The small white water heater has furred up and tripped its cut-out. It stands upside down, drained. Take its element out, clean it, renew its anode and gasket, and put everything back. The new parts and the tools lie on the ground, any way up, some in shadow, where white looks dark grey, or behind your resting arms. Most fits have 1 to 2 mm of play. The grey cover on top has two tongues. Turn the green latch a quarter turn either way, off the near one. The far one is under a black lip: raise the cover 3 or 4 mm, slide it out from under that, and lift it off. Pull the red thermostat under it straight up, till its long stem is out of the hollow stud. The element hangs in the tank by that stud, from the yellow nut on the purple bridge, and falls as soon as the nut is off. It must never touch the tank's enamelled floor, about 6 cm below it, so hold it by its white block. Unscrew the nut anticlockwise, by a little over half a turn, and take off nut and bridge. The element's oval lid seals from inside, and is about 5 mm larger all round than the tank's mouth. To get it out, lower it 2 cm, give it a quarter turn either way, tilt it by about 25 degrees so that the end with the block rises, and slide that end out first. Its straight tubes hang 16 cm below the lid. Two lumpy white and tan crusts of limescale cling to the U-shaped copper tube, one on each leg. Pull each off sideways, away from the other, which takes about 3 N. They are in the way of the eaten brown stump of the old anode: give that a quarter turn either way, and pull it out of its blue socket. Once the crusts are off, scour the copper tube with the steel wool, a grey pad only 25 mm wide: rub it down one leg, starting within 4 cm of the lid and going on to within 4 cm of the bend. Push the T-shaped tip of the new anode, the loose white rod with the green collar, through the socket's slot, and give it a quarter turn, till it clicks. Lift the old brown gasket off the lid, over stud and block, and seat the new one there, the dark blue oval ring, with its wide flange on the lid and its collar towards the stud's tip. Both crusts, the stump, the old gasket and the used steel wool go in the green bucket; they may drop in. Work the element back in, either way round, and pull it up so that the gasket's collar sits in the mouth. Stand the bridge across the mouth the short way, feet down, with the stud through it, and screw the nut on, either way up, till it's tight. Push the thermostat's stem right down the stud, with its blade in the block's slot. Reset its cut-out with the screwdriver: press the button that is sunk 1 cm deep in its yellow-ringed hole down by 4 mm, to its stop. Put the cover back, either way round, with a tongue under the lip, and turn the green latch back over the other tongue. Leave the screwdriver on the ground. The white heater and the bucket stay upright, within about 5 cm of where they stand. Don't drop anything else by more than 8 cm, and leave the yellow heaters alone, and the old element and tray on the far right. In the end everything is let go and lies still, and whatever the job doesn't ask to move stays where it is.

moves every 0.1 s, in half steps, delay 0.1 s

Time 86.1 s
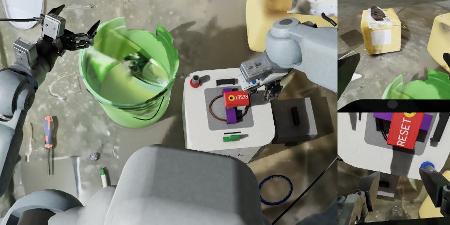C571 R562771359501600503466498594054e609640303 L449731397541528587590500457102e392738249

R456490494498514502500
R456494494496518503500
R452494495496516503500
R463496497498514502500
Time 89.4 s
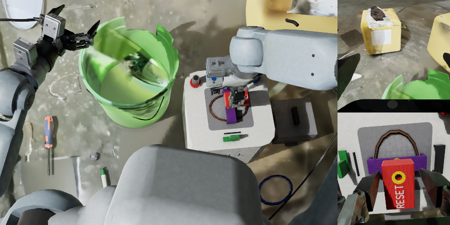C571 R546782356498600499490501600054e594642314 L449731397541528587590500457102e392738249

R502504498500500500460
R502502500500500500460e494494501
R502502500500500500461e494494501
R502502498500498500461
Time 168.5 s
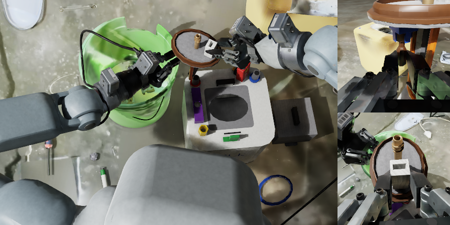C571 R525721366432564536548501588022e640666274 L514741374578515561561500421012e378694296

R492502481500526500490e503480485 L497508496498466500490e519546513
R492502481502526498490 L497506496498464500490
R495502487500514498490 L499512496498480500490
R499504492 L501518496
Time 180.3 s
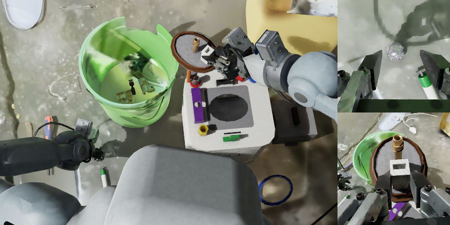C571 R524722363440564548563501577022e638654271 L440854331505598518598499478050e381713289

L498512500
L500514500
L498516500
L498516500
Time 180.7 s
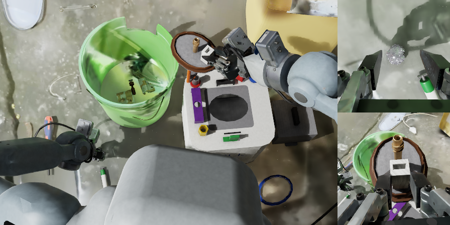C571 R524722363440564548563501577022e638654271 L440856332505598518598499478050e383715290

L498514500
L500508498498500500460
L497502496498500500460
L500500498500500500461
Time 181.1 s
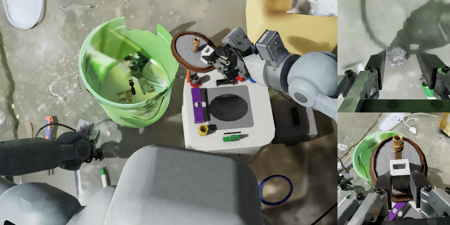C571 R524722363440564548563501577022e638654271 L440858332505598518598499478020e383716290

L500500500500500500480
L500500498500500500487
L500500498500500500487
L500500498500500500487
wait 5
L500466500
L502434502
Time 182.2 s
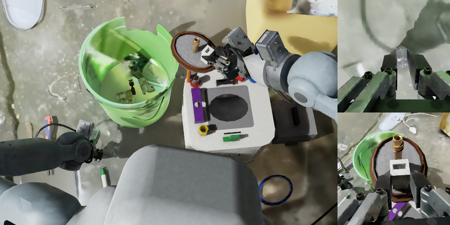C571 R524722363440564548563501577022e638654271 L440857331505598518598499478014e383715290

L536410516511504494490
L566404526524510487490
L581404519530512484490
L578404516528510485490
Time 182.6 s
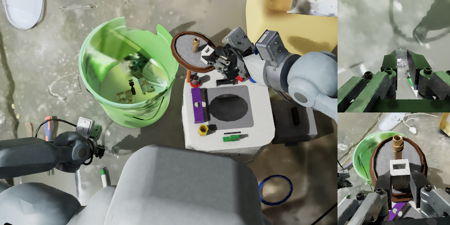C571 R524722363440564548563501577022e638654271 L447841335510595528597498474014e378708287

L577406510528510485490
L574406513530510484490e485482474
L572408507528510485490e487486474
L572406507528508485490
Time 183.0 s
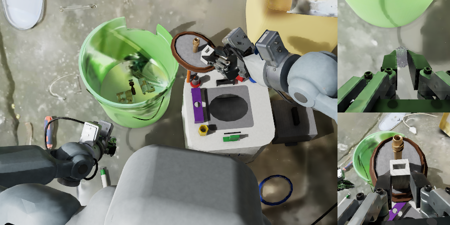C571 R524722363440564548563501577022e638654271 L463819339523584549594494466014e375703283

L572404507529510482490
L572406503531512482490
L565410500530510484490
L565412500529510482490
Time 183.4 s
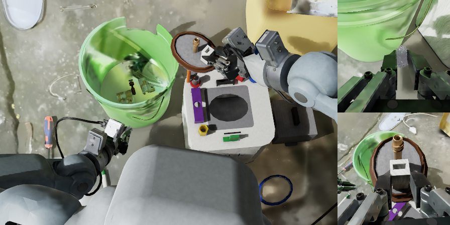C571 R524722363440564548563501577022e638654271 L477800341536568564590493457014e374701280

L558408507531510482490
L551410509530508484490
L547404513530508484490
L546400516530508484490
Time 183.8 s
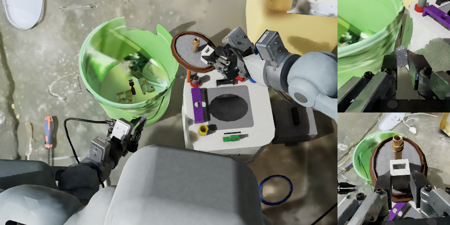C571 R524722363440564548563501577022e638654271 L488780344548546575586493449014e373701279

L539398515528506487490e498502488
L537394515526504489490e498504488
L535390514522502490490
L535388512521502492490
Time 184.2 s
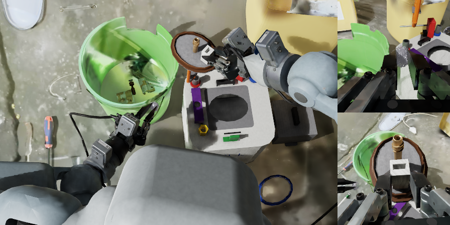C571 R524722363440564548563501577022e638654271 L496759346553528580584496445014e373701278

L532388508519502492490
L529390505517500493490
L521410502513500495490
L518428501511500496490
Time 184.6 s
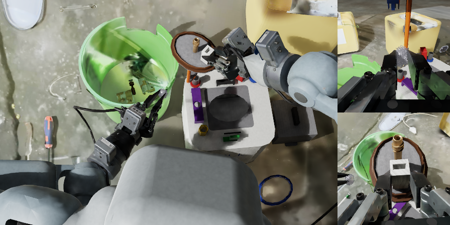C571 R524722363440564548563501577022e638654271 L501740347555517582583498445014e373701278

L509460502507500497490e501508494
L504484501
hold
hold
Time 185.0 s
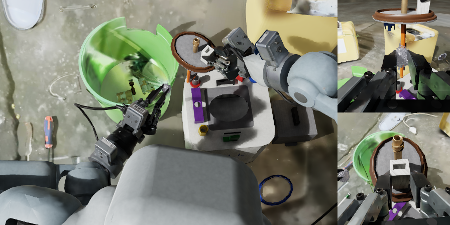C571 R524722363440564548563501577022e638654271 L502735347555513583583499445014e374703279

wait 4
L521496523
L539494546
L532488541
L531490543
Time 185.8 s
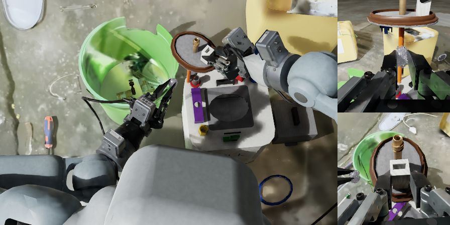C571 R524722363440564548563501577022e638654271 L507734353555513582583499445014e377709282

L540494551498500500490
L528490540
L515488526
L514498518
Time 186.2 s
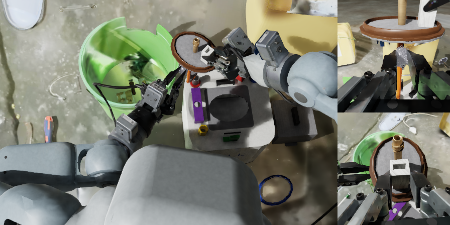C571 R524722363440564548563501577022e638654271 L513733359555514582583498445014e382716287

L514498520
L511500516
L509500515
L509500515
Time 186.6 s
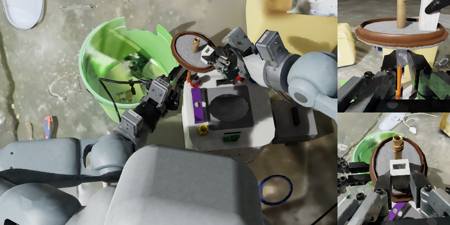C571 R524722363440564548563501577022e638654271 L516733362555514582583498445014e384719289

L506504511
R495500495 L501506506
R495500493 L499510504
R495500493 L498512502e500508492
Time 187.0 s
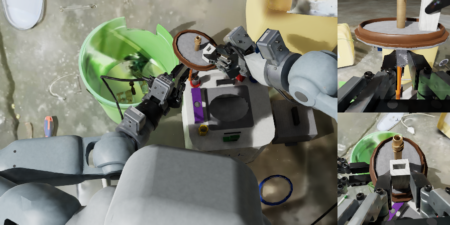C571 R525722364441564549564501577022e638654271 L516734363555513582583498444014e385720289

R493500493 L498526502e502512487
R493500493 L498538502
R493498493 L496546503
R492500491 L496548501
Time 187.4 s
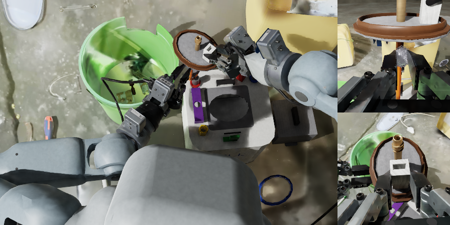C571 R525722364441564549564501577022e638654271 L517737364555512582583498444014e385722287

R492500491 L496548501
R492500491 L498546500
R492500491 L498546500
R492500491 L498546498
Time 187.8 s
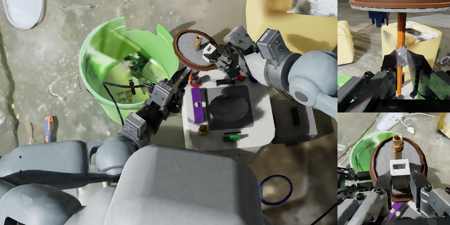C571 R525722364441564549564501577022e638654271 L517745364555513582583498444014e386723286

R493498493 L498546498
R495498493 L498548500
R495498495 L496548501
R495498495 L496546501
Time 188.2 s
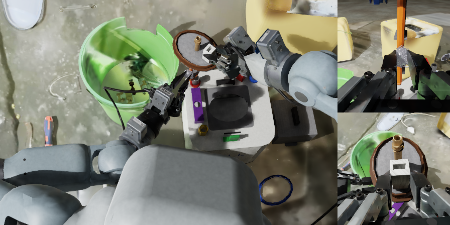C571 R525722364441564549564501577022e638654271 L517752363555513582583498444014e387725285

R495498495 L496544501
R495498495 L498538500e504514487
R495500495 L498532500e504512487
R495500497 L496520501
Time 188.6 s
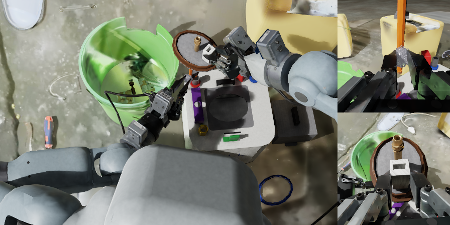C571 R525722364441565548564501577022e638654271 L517758363555513582583498444014e388727284

R495498497 L496516503
R497498496 L496516503
L496522503
L496524503
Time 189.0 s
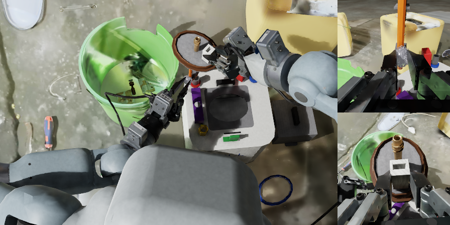C571 R524722363441564548564501577022e638654271 L516760363555513582583498444014e388728283

L498522500
L498514500
L498510500
L498508500
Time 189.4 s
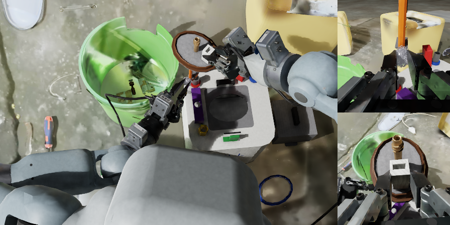C571 R524722363441564548563501577022e638654271 L516762363555513582583498444014e388728283

L498506500
L498506500
L498506502
L498506502
L498506500
L498506500
L498506502
L498506502
L498506502
L498506500
L480496479
L463484456500502500490
R505502505 L470484461
R511502514 L461490479
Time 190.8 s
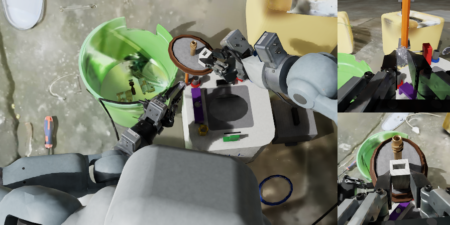C571 R522722361439564546562503578022e638654271 L511760358556513582583499444014e383722280

R511502514 L441494491
R511500514 L428498493496500501490
R511500514 L443502519
R510502512 L453504543
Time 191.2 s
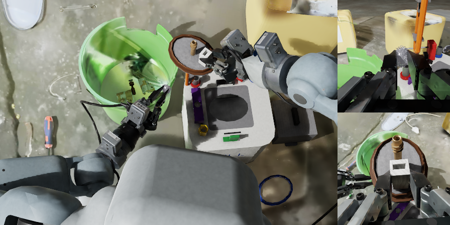C571 R523722361439564546562503578022e638654271 L500760358556515581582497443014e377712278

R510502512 L452506560
R508500513 L449508565e491480496
R508500513 L449508565e493486495
R510502512 L449510563504498501490
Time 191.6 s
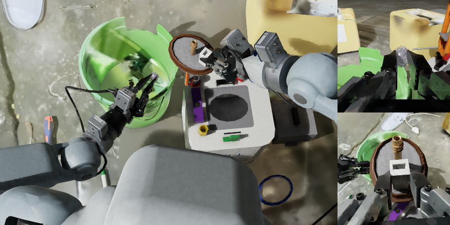C571 R523722361439564546562502578022e638654271 L491762369557515581582496443014e375707278

R510502512 L467506539
R508500513 L471504538
R508500513 L473502540
R510502512 L466502547
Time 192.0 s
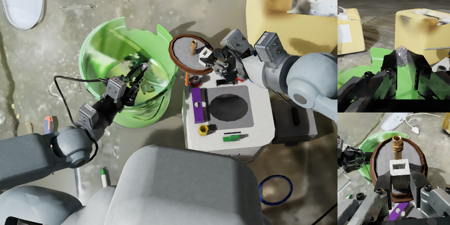C571 R523722361439564546562502578022e638654271 L485764377556514581582497443014e375706278

R510502512 L474502537
R508500513 L481500528
R508500513 L484498521
R510502512 L485496519
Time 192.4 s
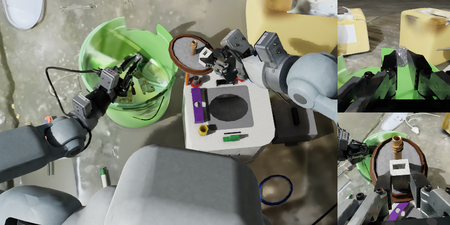C571 R523722361439564546562502578022e638654271 L481765382556514582582498444014e375706279

R510502512 L487496517
R508500513 L487496517
R508500513 L488498514
R508502513 L487498517
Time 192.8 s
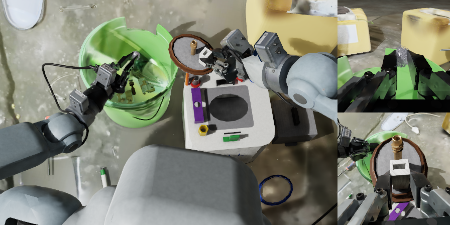C571 R523722361439564546562502578022e638654271 L479766385556514582583498444014e375705279

R510502512 L488496514
R508500513 L494494509500500500540
R508500513 L497494505500500500540
R508502513 L498496502502500500539
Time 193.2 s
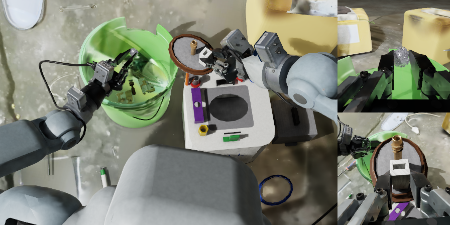C571 R523722361439564546562502578022e638654271 L478766387556514582583498444040e375705279

R508502513 L498496502502500500520
R508500513 L500498502500500500508
R510500512
R510500512
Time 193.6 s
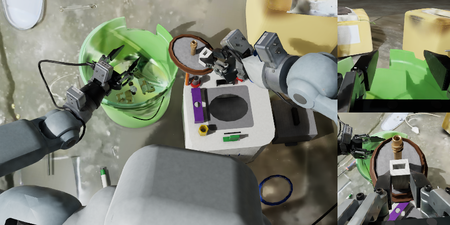C571 R523722361439564546562502578022e638654271 L477766387556514582583498444060e375705279

R508500513 L502496500
R508500513 L502496500
R510502512 L502496500
R510502512
